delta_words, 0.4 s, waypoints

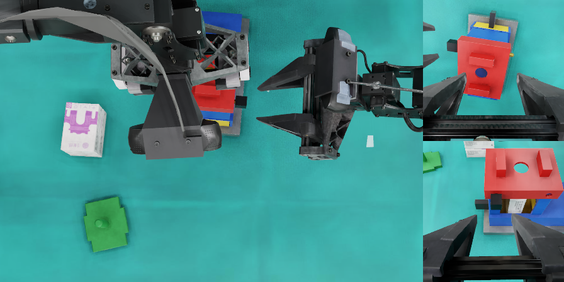R 67 665 184, -85 52 8, 8 -1 100, 39. L -32 606 196, 9 100 0, -99 9 -4, 57. Camera 800, -1 98 19, 100 1 0

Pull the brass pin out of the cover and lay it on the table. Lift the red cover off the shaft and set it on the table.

R left 3 up 7 away 1 tipleft 1 close 1 L right 19 down 22 away 3 cw 7 tipleft 5 close 1
